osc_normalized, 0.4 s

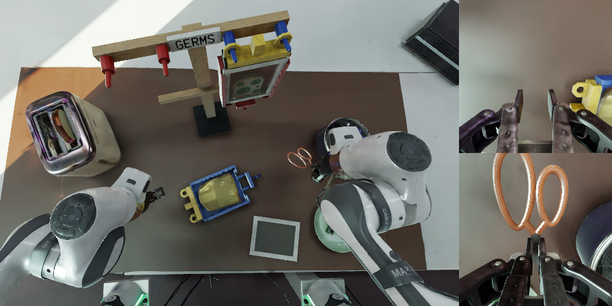R 521 -304 114, -1 -1 -100, 78 -62 0, 9. L 416 250 93, 0 0 -100, 39 -92 0, 36. Camera 470 4 763, 15 -2 -99, 0 -100 2

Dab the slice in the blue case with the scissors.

[-0.001, 0.002, -0.004, 0.000, 0.000, 0.000, 1.00, 0.000, 0.000, 0.000, 0.000, 0.000, 0.000, 0.20]
